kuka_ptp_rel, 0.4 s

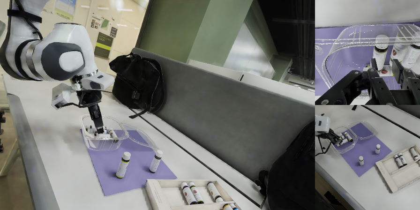R joints 61 36 -27 -153 14 204 43, 444 154 53, 45 -9 -89, 27 96 3, 30. Camera 127 -320 345, 76 61 -24, 65 -68 34

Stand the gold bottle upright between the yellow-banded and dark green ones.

PTP_REL {A1 0.09, A2 0.01, A3 -0.03, A4 -0.07, A5 -0.04, A6 0.10, A7 0.16}
GRIP(29.3)
